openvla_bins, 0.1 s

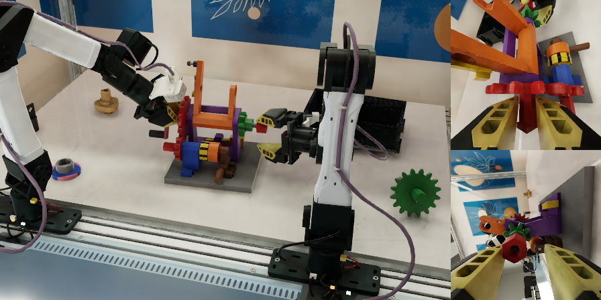R 82 -39 1315, -87 -16 48, 6 91 41, 55. L -111 -79 1347, 72 50 48, -19 81 -56, 22. Camera 756, 0 -85 -52

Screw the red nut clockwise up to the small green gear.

128 128 128 127 128 128 152 128 128 128 128 128 128 0
